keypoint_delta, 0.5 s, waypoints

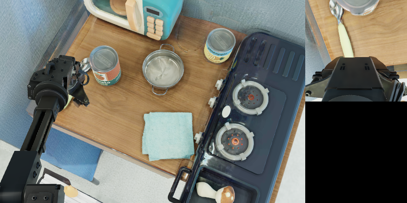R -176 684 254, -14 99 9, 78 17 -61, 40. Camera 771, 0 94 33, 100 0 0

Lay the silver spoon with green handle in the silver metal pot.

R477548521484496492503501506
